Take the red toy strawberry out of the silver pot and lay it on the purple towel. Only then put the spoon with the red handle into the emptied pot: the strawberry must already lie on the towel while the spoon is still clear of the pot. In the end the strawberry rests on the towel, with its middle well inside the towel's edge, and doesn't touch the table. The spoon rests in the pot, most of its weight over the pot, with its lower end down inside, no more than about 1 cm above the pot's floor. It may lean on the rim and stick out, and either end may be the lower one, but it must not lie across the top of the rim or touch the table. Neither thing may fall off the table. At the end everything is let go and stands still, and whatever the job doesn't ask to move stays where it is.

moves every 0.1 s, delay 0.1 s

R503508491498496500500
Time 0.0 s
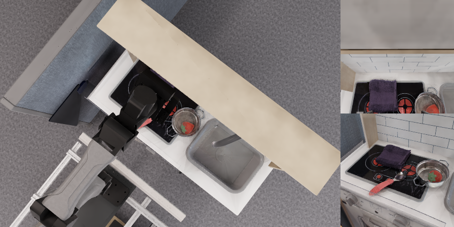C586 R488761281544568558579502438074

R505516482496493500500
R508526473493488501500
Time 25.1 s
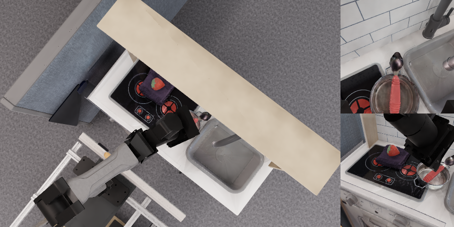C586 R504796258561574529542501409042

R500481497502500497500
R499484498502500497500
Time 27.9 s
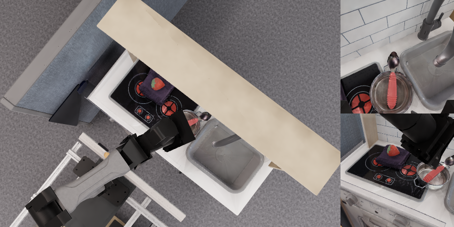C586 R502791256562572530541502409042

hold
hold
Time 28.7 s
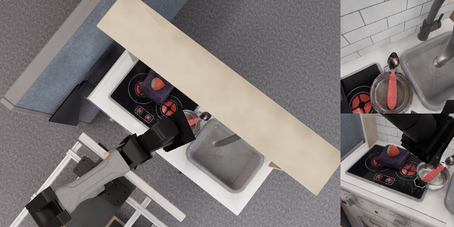C586 R502790256563572530541502409042

hold
hold
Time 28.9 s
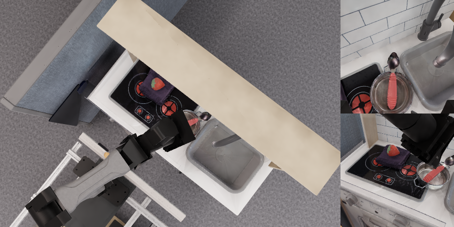C586 R502790256563572530541502409042

hold
hold
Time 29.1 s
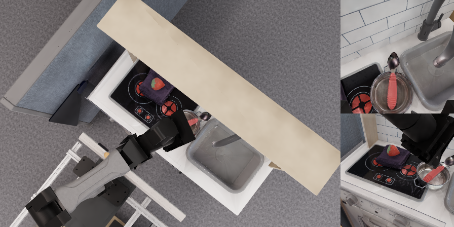C586 R502790256563572530541502409042

done
